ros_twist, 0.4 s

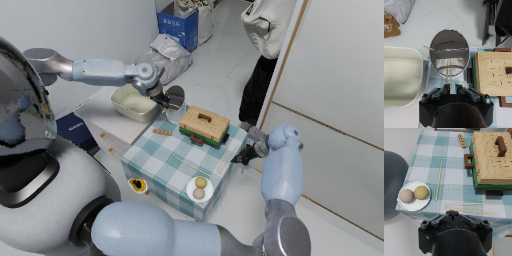R 511 -259 113, -4 50 -87, 100 8 0, 1. L 594 142 158, 36 3 -93, 8 -100 0, 14. Camera -26 -387 1001, 53 33 -78, 52 -86 0

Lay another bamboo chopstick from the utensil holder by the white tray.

right_twist: {linear: {x: 0.000, y: 0.000, z: 0.000}, angular: {x: 0.00, y: 0.00, z: 0.00}}
right_gripper: {position: 0.001}
left_twist: {linear: {x: 0.010, y: 0.001, z: -0.031}, angular: {x: 0.00, y: 0.00, z: 0.00}}
left_gripper: {position: 0.014}
